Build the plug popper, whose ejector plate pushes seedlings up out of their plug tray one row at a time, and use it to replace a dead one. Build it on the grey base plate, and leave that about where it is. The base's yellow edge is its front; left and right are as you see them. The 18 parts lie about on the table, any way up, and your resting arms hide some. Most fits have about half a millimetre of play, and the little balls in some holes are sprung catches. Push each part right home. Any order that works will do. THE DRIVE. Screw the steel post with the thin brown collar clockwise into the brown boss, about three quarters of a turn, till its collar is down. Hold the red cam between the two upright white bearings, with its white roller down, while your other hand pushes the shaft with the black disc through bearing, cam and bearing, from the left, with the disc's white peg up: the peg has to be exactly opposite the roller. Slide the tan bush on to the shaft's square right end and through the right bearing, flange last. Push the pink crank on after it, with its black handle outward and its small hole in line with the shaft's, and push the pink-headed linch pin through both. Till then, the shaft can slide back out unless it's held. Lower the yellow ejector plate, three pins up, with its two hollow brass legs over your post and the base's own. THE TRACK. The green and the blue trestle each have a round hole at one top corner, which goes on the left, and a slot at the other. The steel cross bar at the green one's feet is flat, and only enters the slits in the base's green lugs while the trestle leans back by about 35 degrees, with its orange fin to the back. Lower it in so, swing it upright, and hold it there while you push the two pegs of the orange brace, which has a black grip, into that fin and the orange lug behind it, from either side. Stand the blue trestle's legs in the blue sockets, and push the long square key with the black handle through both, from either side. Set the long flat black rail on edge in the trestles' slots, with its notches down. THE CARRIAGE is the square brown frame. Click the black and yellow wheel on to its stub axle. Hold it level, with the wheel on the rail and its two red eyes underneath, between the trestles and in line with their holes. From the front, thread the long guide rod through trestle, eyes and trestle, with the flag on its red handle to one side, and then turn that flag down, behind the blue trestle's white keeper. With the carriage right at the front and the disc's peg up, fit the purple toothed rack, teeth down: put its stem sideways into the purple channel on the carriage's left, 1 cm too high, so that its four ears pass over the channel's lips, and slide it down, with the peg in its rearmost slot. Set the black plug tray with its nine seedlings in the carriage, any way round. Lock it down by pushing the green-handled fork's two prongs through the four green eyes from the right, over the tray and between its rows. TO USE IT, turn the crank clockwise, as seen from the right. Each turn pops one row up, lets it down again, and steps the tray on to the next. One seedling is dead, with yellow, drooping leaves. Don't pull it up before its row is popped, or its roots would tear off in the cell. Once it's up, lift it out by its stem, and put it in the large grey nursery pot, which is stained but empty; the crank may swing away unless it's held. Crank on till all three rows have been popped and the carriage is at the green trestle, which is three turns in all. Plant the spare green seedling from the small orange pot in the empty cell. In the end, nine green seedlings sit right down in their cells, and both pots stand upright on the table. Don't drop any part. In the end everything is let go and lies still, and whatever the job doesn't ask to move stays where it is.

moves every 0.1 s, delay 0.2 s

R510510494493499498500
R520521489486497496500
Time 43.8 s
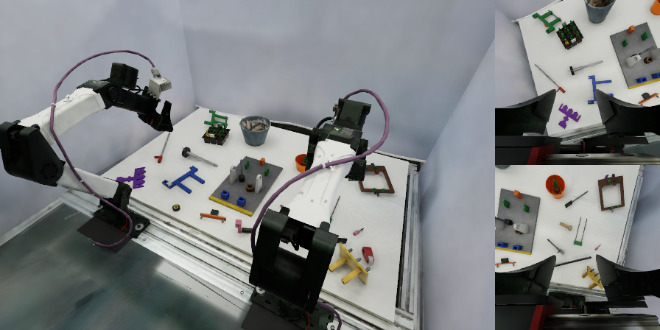C539 R557618381524569569596495472088 L425616452552559562570512430088

R521522488485497495500
R525526485482497496500
R526525482482496496500
R528524481482497497500
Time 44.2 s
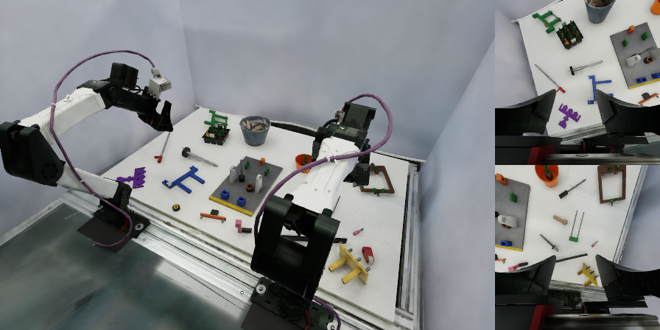C539 R561624379523575561596491475088 L425616452552559562570512430088

R530525479481496498500
R528524477481495499500
R526519479483495499500
R525520477483495500500
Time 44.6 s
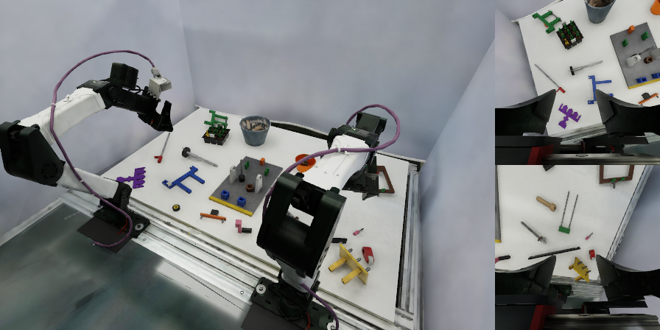C539 R568633374522586547597487479088 L425616452552559562570512430088

R524520475482494502500
R521517477485495502500
R521519473484495504500
R519520470484494505500
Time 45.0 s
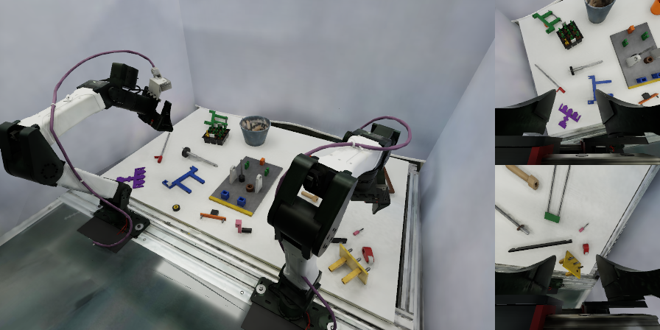C539 R575642367518593532598486485088 L425616452552559562570512430088

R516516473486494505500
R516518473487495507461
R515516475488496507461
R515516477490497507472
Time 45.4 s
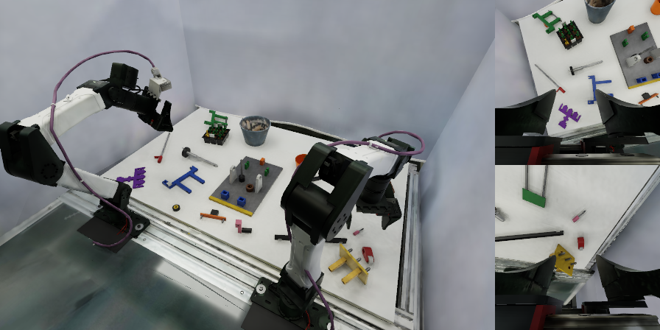C539 R581649359512598518599490490083 L425616452552559562570512430088

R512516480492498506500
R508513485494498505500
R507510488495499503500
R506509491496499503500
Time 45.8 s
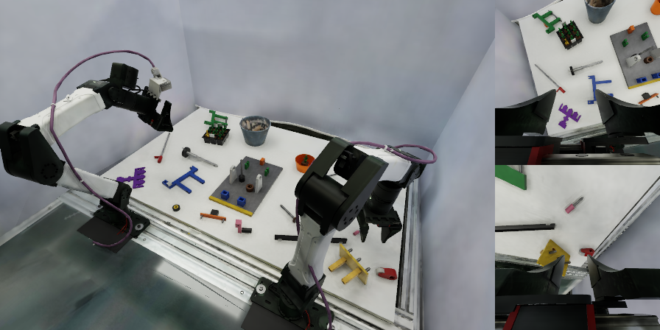C539 R585655353505599509600496492050 L425616452552559562570512430088

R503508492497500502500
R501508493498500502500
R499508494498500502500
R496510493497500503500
